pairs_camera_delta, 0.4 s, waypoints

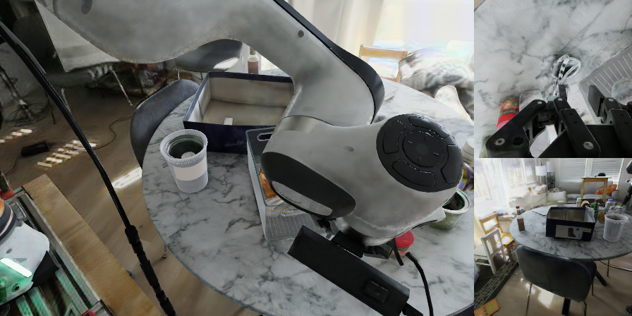R 193 151 526, 13 46 88, -80 -47 37, 34. Camera 569, -6 -73 -68

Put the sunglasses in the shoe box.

position x=+14 y=-4 z=-2 rotation rx=+1.4 ry=+1.6 rz=-2.6 grip=-1
